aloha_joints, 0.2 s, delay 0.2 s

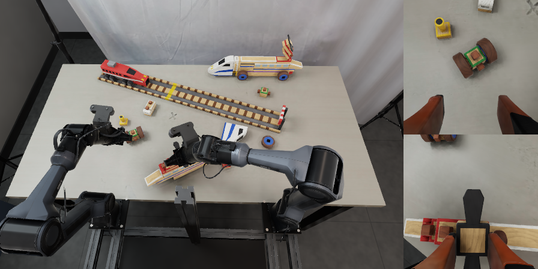R joints 62 87 -57 -12 35 49, 160 40 160, 33 41 -85, 51 -83 -20, 30. L joints -5 56 -36 -3 45 5, 230 277 163, 50 -5 -87, -11 -99 0, 50. Camera -192 -49 903, 50 3 -86, 3 -100 -2
[-0.089, 0.984, -0.625, -0.059, 0.793, 0.094, 0.50, 1.077, 1.512, -0.997, -0.212, 0.612, 0.855, 0.30]

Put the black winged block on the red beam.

[-0.089, 0.984, -0.625, -0.059, 0.793, 0.094, 0.52, 1.096, 1.642, -1.212, -0.195, 0.893, 0.829, 0.18]
